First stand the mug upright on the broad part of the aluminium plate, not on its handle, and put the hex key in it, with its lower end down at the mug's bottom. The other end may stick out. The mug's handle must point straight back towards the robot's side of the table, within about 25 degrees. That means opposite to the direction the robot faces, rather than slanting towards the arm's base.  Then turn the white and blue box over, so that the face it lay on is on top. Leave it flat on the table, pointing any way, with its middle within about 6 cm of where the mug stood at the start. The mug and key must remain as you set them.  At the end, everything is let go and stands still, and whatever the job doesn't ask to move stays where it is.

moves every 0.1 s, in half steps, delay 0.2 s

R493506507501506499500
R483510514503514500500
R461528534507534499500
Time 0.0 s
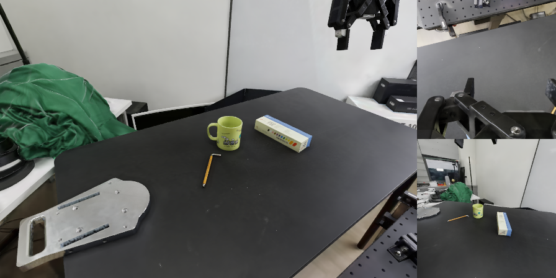C533 R575524368506595470405497469088e597433274

R438542554511550497500
R413562575516568496460
R396576589517582497460
R388588597517590497460
R388596600516592496469
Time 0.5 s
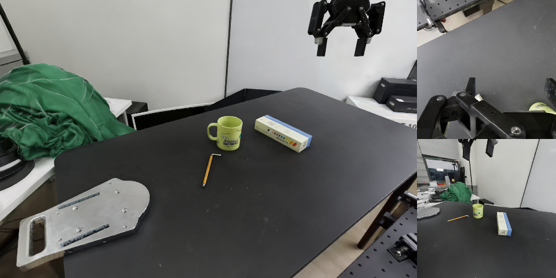C533 R567530375501597476400499493080e595433279

R388602603515594493479
R387604605515594493489
R387610605514594491500
R387616605514594491500
R396612600511588491500
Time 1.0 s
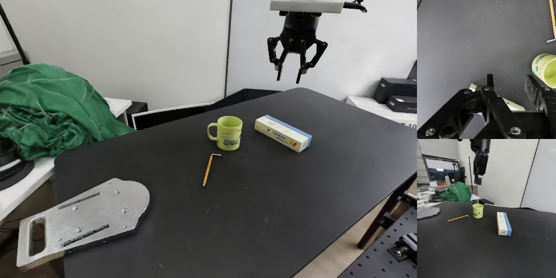C533 R547548392495599490412501548044e586436294

R408606594510580490500
R433582577507560490500
R453558563506544491500
R474530544506526494500
R490510533504516496500
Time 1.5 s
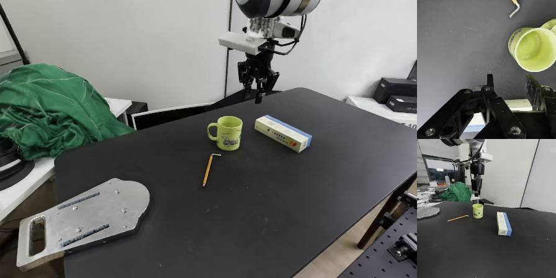C533 R529568406497600498445500583044e575445311

R499498521503508497500
R504494516503506497500
R504494510
R504498507
R503498506
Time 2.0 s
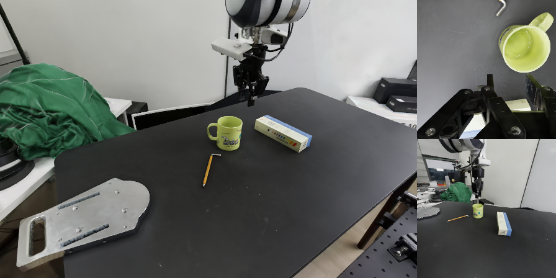C533 R527570410498600500452500588044e571448315

hold
hold
hold
hold
hold
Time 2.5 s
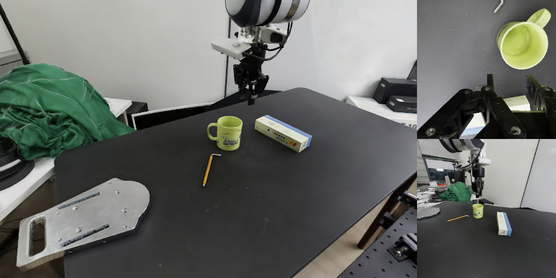C533 R527570411499600500453499588044e571448315

hold
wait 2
R496508496
R491516494500502500500
R481540487500506500500
R472560486500510500500
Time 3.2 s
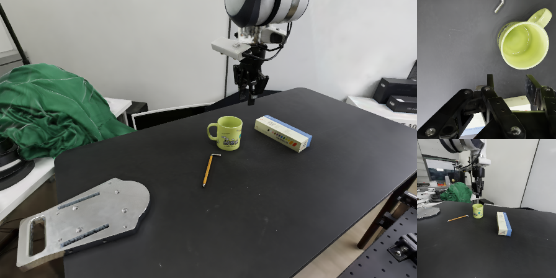C533 R527570411499600500453500588044e570449316

R464582485501512501500
R463598486501512501500
R470602490503510503500
R479600493503508503500
R487586499504506504500
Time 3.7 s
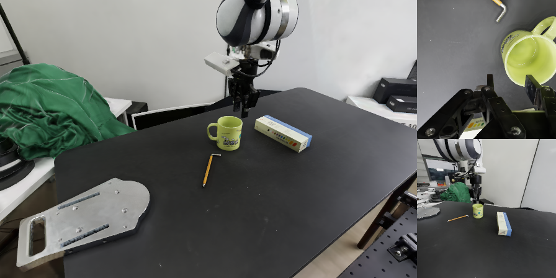C533 R522582408501600498458502591044e567452319

R493574501503504506500
R493552504503504506500
R492534503503502506500
R490516504503502506500
R490506504501502507500
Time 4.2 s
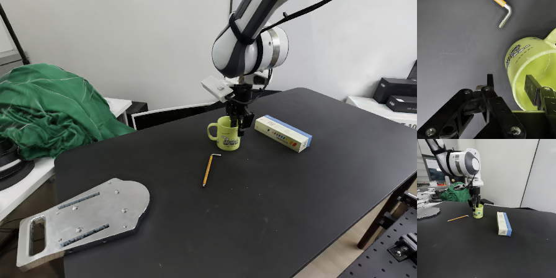C533 R522597407502600499459502591044e562459324

R490500504501502507500
R490500504501502507500
R492500503501502507500
R493502501501502507500
R493502501
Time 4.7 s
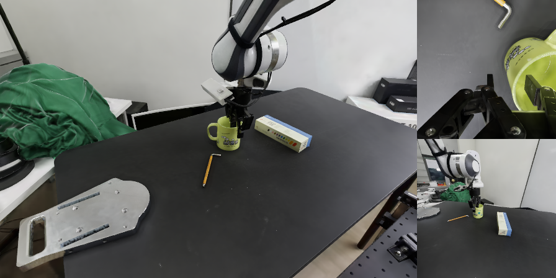C533 R521598407502600499460502592044e562460325

R496502499
hold
R501500496
R501500496
R501500496
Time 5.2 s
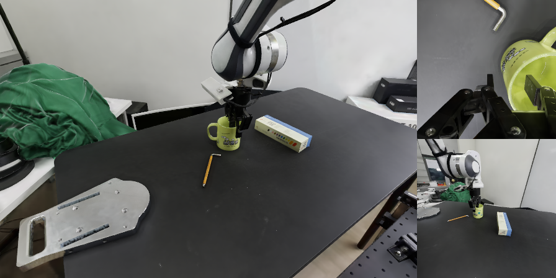C533 R520598408500600500461500592044e562460325

R500498494
R500498494
R501498496
R500496497
R501496499
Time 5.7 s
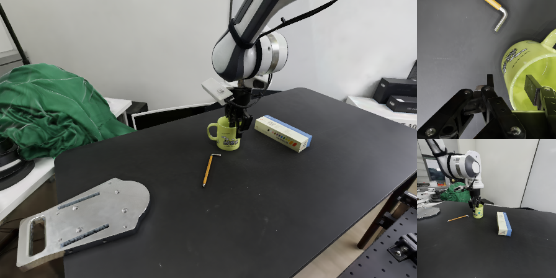C533 R520598408499600500460500592044e562460325

R501496499
R501496499500500500460
R500496497500502500460
R500496497500500500460
R500496497500500500469
R501496499500500500479
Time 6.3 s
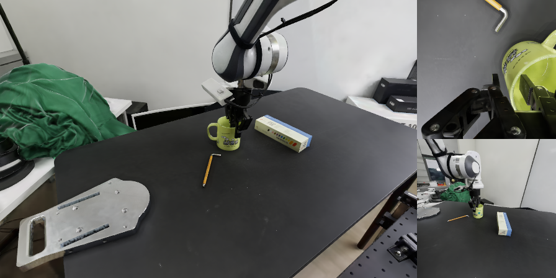C533 R520599407499600500460500592026e562460325

R501496499500500500489
R501500499499502499494
R501498499499502499494
R500490500499502499494
R500482500
R499460499499500499494
R497436497500498500494
R481418487501486499494
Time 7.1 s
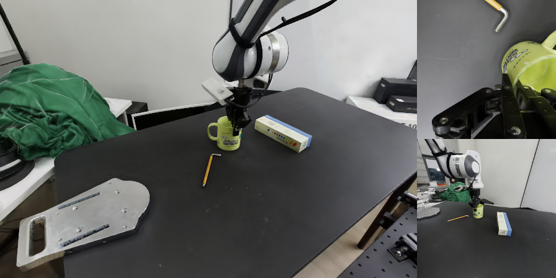C533 R520598407499600500460500592006e562459324

R467410476501472499494
R442422457501450499494
R423438441500434497494
R410454432501424496494
R406466430501418496494
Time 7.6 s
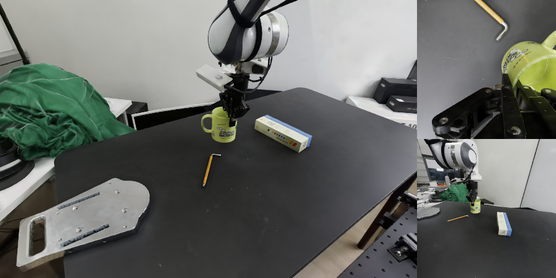C533 R514587404498600499448499585006e564454320

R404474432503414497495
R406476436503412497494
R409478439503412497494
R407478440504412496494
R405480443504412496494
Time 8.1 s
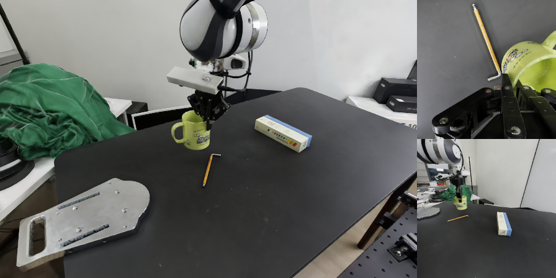C533 R495582389497600498412499548006e562452315

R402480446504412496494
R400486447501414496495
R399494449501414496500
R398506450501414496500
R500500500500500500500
